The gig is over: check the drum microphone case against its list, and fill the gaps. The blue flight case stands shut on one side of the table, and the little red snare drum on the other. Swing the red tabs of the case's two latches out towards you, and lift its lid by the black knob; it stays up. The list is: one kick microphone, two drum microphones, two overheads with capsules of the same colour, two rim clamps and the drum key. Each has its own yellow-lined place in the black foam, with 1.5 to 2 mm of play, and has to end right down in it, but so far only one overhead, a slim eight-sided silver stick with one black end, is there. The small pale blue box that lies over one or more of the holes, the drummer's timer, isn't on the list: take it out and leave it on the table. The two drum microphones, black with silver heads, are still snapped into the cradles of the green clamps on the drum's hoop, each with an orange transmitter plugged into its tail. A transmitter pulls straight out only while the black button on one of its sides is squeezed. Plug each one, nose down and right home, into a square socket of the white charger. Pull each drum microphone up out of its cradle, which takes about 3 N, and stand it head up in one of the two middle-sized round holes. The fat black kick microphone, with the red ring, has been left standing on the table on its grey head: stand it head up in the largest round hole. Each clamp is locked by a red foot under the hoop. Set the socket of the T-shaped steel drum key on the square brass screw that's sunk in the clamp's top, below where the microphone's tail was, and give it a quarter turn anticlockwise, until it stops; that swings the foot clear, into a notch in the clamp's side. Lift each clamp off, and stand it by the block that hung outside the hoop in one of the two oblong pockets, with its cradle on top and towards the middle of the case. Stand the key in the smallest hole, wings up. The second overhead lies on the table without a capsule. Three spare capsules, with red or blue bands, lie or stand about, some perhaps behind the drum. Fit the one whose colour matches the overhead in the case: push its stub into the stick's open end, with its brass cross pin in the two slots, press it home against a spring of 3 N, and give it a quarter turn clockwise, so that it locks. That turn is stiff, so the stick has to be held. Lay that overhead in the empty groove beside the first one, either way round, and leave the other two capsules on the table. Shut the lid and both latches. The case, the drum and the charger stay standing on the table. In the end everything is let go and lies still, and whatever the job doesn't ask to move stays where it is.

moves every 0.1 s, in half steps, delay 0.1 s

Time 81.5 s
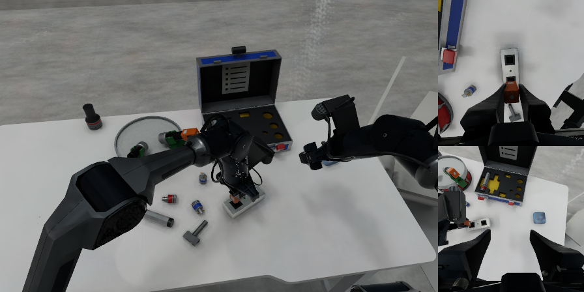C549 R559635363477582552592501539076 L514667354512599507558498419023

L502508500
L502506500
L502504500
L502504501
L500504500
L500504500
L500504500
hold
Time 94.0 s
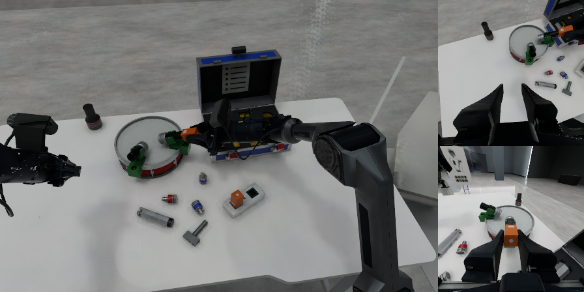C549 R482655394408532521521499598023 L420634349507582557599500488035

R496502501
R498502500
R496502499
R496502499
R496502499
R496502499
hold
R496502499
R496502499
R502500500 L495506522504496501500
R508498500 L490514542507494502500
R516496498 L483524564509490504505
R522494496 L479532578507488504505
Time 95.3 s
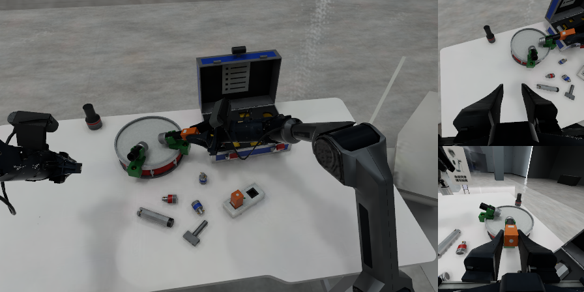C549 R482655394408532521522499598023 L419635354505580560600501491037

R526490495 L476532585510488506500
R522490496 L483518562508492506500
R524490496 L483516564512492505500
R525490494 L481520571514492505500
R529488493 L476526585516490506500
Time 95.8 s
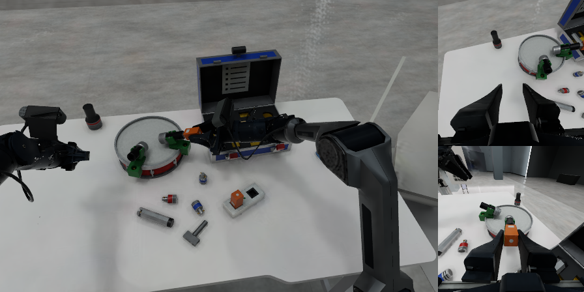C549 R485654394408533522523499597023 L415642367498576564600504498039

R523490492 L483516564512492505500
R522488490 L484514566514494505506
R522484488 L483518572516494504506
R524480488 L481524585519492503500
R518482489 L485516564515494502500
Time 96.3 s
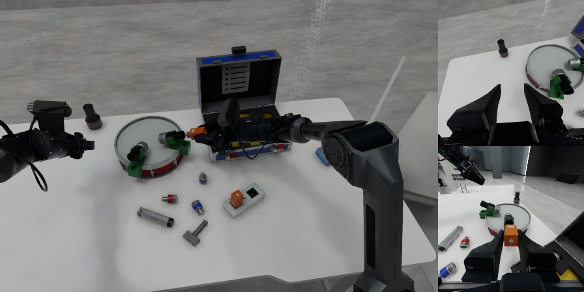C549 R489653393409534523524499597023 L411647381492570571600507504044

R517482487502502500490 L486516566516494500500
R516480483501506498490 L484518574518492499500
R518478483503510497490 L481522585523492500500
R514482490504508499490 L487516561518494499500
R518484489505514495490 L487514563520496499506
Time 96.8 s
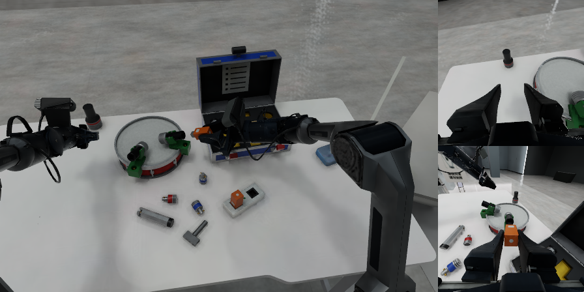C549 R491651392410535526527498596023 L408651393488562577599507510044

R519484485504520491490 L483516572523496500506
R522484480505524488490 L479520586527496499500
R515484486504516493490 L485514562519498501500
R519488487503518489490 L485514562523498500500
R523492484505522486490 L481516571527498499500
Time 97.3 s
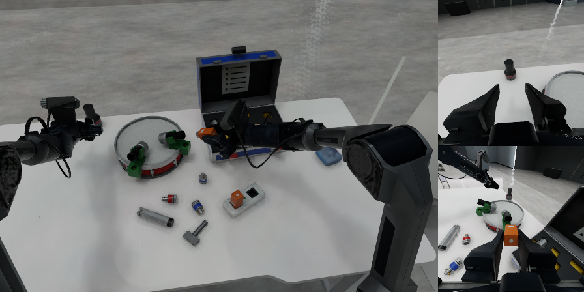C549 R495649389417541538539493592023 L405656405486552584599505514050

R526494479504524483490 L476520585531496498500
R533494475503528479490 L478520576528498497500
R540496471501532473490 L482516567528500497500
R545500468500536469490 L488508542518500499500
R549504465495536466490 L494502524510500499500
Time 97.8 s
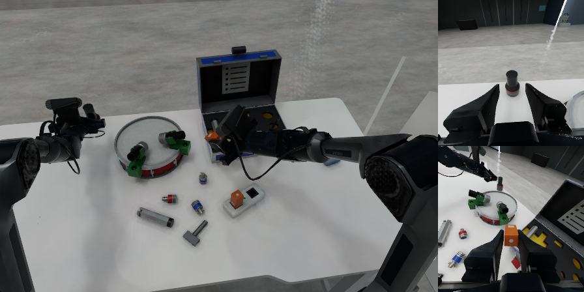C549 R501649384436554555556483581023 L401661420484535592599500517050

R550508462489534466490 L497498511
R553508464485532467490 L498496507
R552508462479530468490 L498498507
R552510460474528470490 L498498507
R548508461468524473490 L497500505
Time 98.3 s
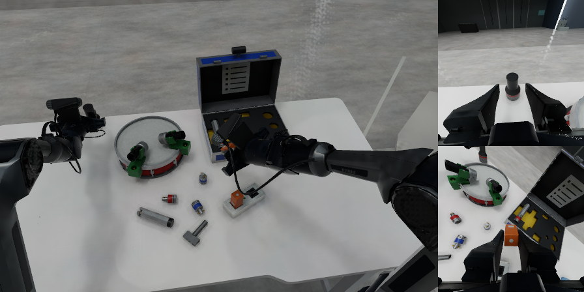C549 R510652376463571560567476570023 L401660421484534593599500517050

R544504464469522475490
R543504466465520478490
R542504469464520480490
R538506470461518483490
R536514470457518486490
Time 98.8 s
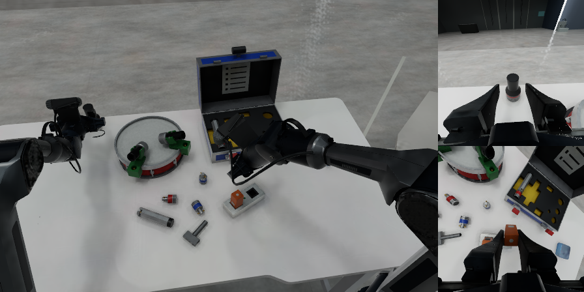C549 R518653368485589543574481565023 L401660421484534593599500517050

R536520470455516487490
R536522472454516489490
R531526477457512493490
R526528481461510493490
R520520489474508496490
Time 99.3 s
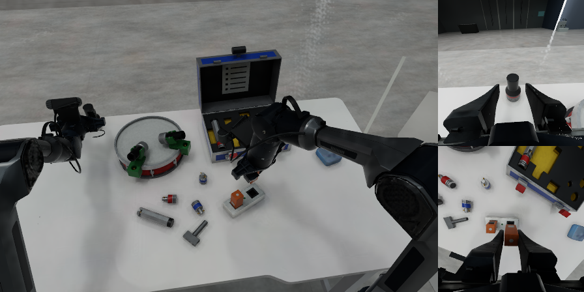C549 R523657362495599513580496560023 L401660421484534593599500517050

R513520495487504497490
R511520501493504498490
R509520504
R510520506
R510518506498502499490
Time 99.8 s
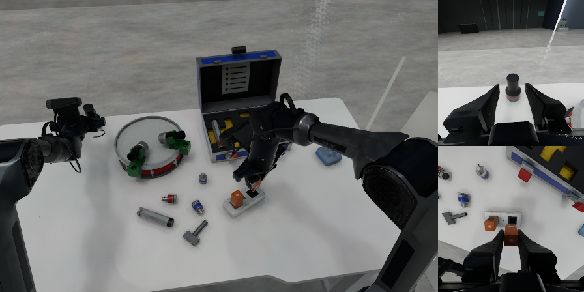C549 R524661360497600503581501559023 L401660421484534593599500517050

R510520506
R510520506
R508516506
R508512506
R508508506
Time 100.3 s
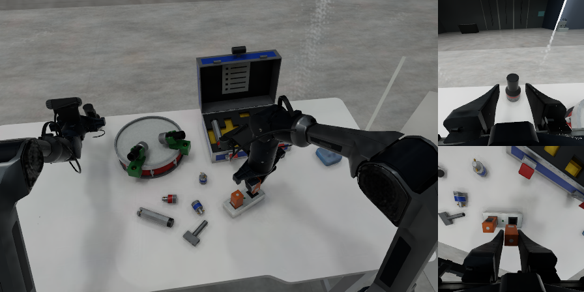C549 R525664360497600501581501559023 L401660421484534593599500517050

R508506506
R508506506
R508506506
R507504504
R505502503
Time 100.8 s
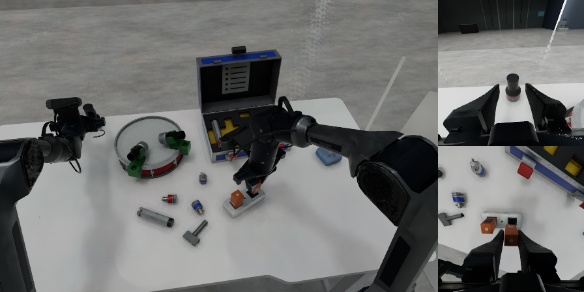C549 R525665360497600502581501558023 L401660421484534593599500517050

hold
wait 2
R501504504
R500508506
R500512508
R500514508
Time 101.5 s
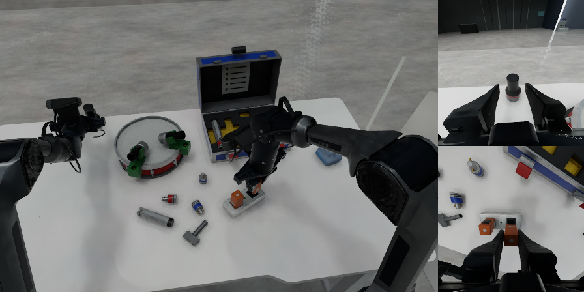C549 R525666360497600502582501558023 L401660421484534593599500517050

R500508506
R499504504
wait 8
R500500502
R500504502
R500506502
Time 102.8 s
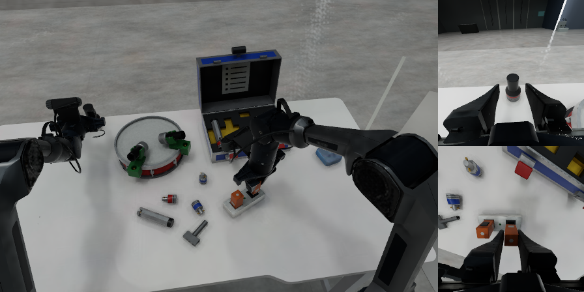C549 R525667361497600502582501558023 L401660421484534593599500517050

R500510500
R502512500
R503514497
R503518497
R503520497
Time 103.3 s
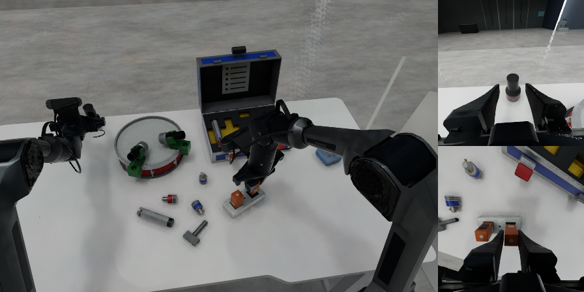C549 R525669362497600503582501558023 L401660421484534593599500517050

R503522497
R503522497
R503518497
R503514497
R505514495
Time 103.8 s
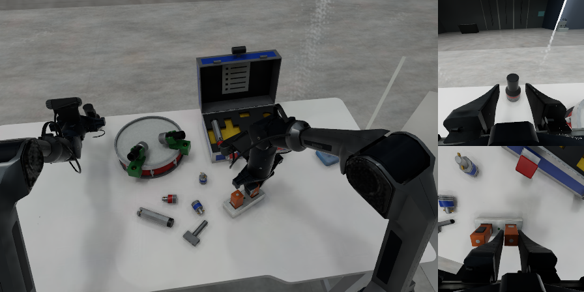C549 R525672362497600502581501558023 L401660421484534593599500517050

R505514495
R503514495
R505514495
R503512495
R503514495
R505514495
R505512495
R503514495
R503514495500500500514
R505512495500500500512
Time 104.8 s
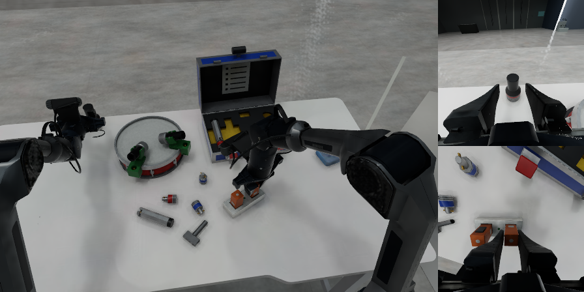C549 R525672362496600503581501558024 L401660421484534593599500517050

R505512495500500498509
R503506497
hold
hold
hold
